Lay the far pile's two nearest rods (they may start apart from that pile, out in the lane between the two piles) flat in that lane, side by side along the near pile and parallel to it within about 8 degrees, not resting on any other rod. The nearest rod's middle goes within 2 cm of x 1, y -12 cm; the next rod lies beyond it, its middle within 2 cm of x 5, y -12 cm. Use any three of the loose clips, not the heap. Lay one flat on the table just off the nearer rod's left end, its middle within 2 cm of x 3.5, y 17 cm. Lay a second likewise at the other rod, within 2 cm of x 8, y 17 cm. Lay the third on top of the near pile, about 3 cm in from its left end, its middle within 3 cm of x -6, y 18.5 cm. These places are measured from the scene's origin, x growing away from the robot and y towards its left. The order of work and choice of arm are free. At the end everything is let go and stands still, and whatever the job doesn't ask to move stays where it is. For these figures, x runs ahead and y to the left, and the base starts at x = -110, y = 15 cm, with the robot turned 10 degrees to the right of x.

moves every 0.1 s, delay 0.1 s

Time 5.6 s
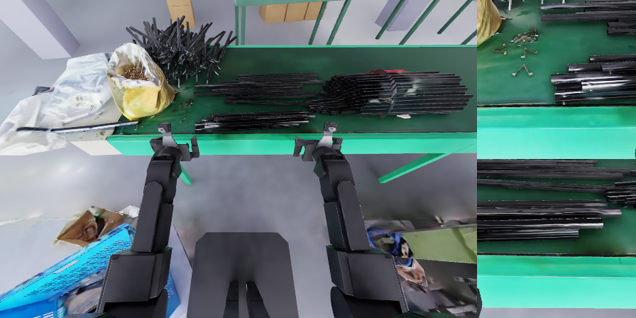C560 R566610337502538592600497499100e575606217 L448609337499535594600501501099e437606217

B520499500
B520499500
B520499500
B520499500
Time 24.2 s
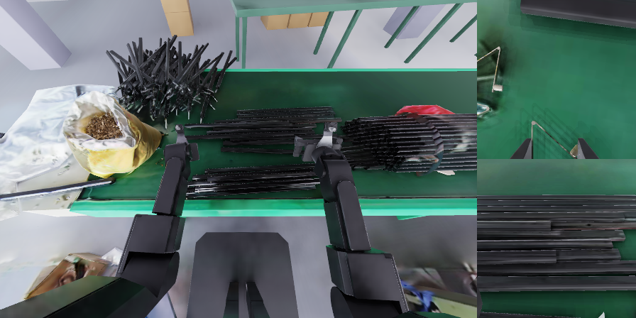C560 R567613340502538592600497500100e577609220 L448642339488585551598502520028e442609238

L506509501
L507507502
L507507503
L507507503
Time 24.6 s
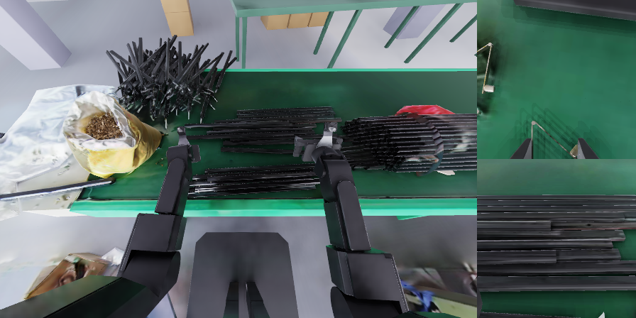C560 R567613340502538592600497500100e577609220 L448645340487585551598502520028e443610238

L507507502
L506504501
L506501501
L506500501
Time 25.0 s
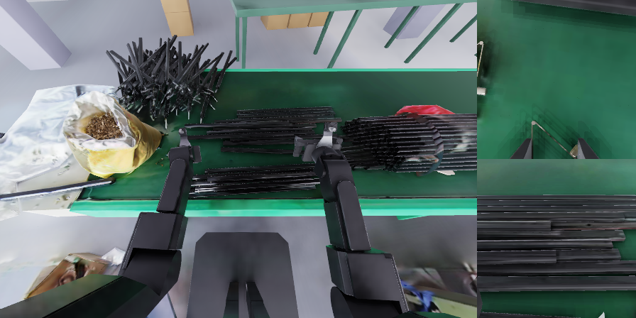C560 R567613340502538592600497500100e577609220 L449647340487585551598503520028e443610239

L506500501
L504500500
L503500500
L503499500
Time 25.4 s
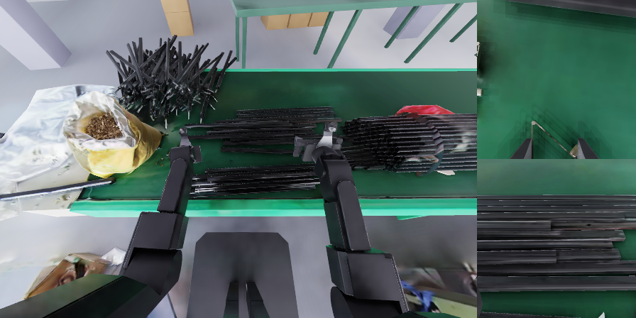C560 R567613340502538592600497500100e577609220 L449647340488585551598502520028e443610239

L503499500
L503500500
L503499500
L503499500
L503499500
L503499500
L503499500
L503499500
L503499500
L502499501
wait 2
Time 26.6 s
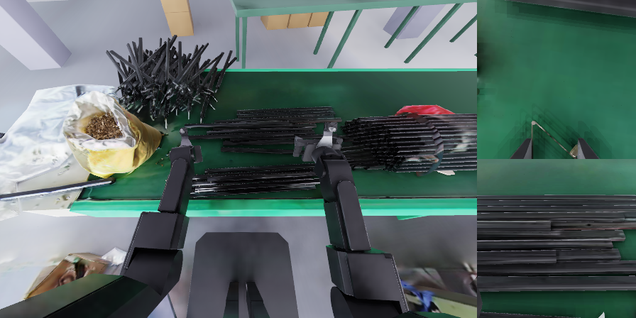C560 R567613340502538592600497500100e577609220 L450647340488585551598502520028e444610239

hold
L500499500500500500514
L500499500500500500513
L500499500501500500512
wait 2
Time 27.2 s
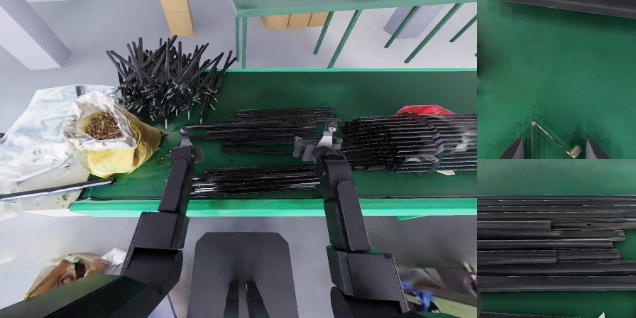C560 R567613340502538592600497500100e577609220 L450647341488585551598502520038e444610239

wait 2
L499482498
L498465498
L493458496499505501500
L486466489495510503500
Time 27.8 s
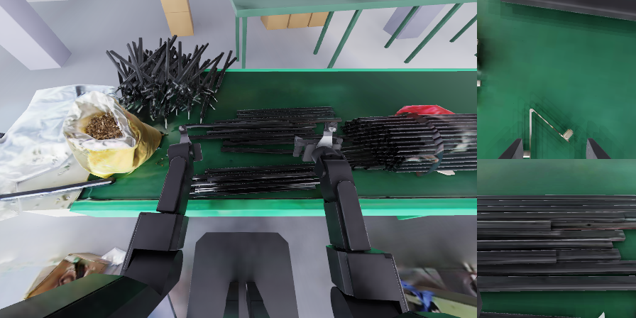C560 R567613340502538592600497500100e577609220 L452642338491588548598500519039e443609239

L477478484492512504500
L473486481491513504500
L475490479490513504500
L476493476490513504500
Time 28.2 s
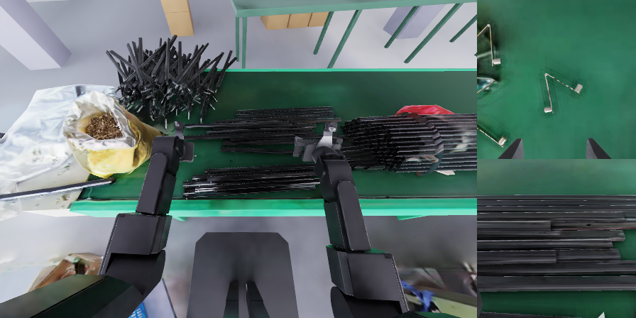C560 R567613340502538592600497500100e577609220 L448635332498594535600502500039e432607239

L476494476489514504500
L475494475488514504500e438471501
L475493477489513504500e418452511
L467494475489516509500
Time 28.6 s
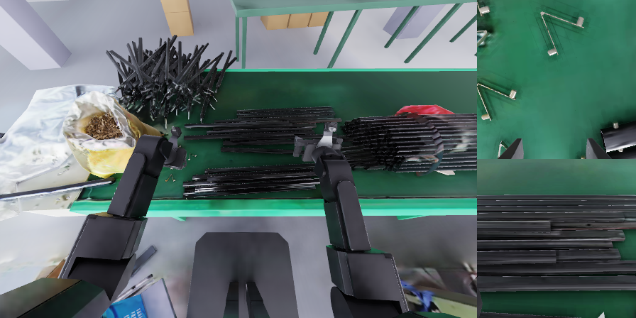C560 R567613340502538592600497500100e577609220 L444635322507598520598497482039e418602238

L473492481490517507500
L482495482490515504500e459456516
L489497490494510504500
L488503496499504504500
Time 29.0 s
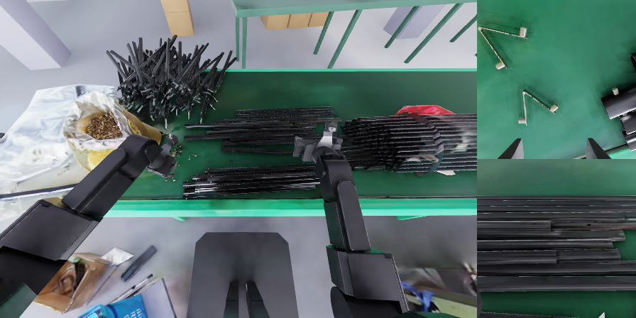C560 R567613340502538592600497500100e577609220 L435634312503600500592498460039e393582244

L493508499e489485506
L492511497499500502500e488483508
L487510497498502504500
L487507502
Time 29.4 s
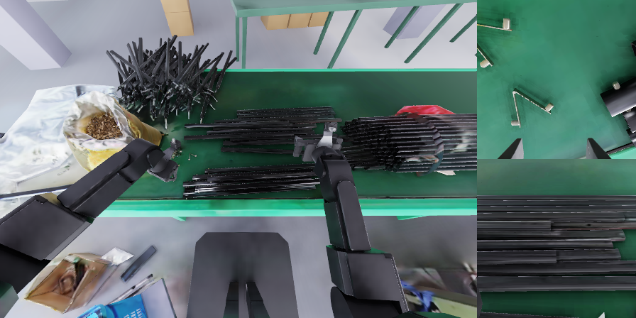C560 R567613340502538592600497500100e577609220 L436638310502600500590498456039e390578246

L492507501
L493508500e493487509
L493509499e492485511
L487506500499500504500
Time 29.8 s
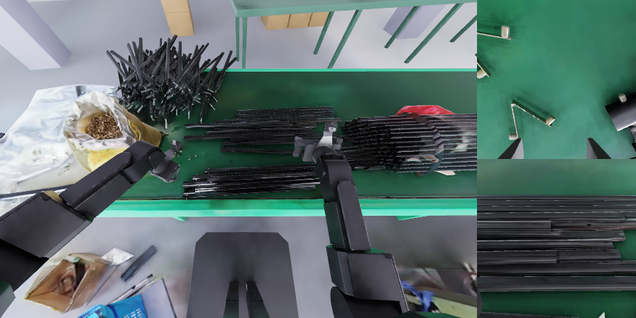C560 R567613340502538592600497500100e577609220 L436641311503600500590497456039e389576248

L488503501500498503500
L492501501
L493500501e496492504
L493499501e496492504
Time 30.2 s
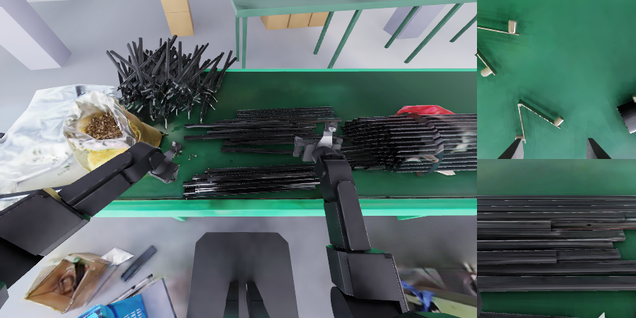C560 R567613340502538592600497500100e577609220 L435642311502600500590498457039e388574249

L491498501
L491498502
L492497502
L492497502
L492497502
L492497502
L492497503
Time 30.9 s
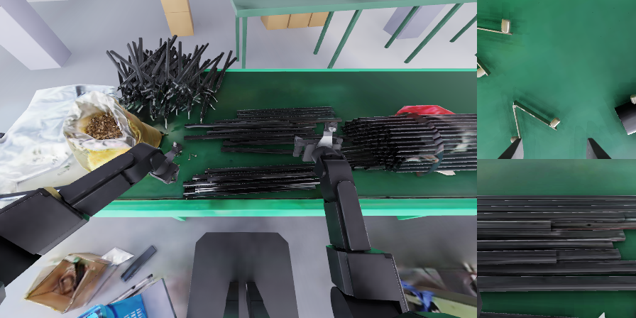C560 R567613340502538592600497500100e577609220 L435643310502600500590498456039e388574250

L493498502
L496499501
L497499501
L497499501
L497499501
L497499501
L497499501
L497499501
L497499501
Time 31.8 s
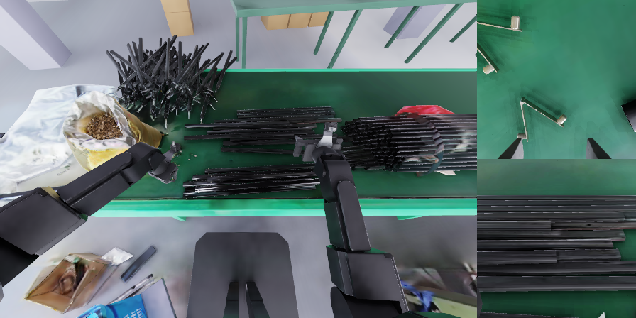C560 R567613340502538592600497500100e577609220 L434642310501600500590499457039e387573250

hold
hold
hold
hold
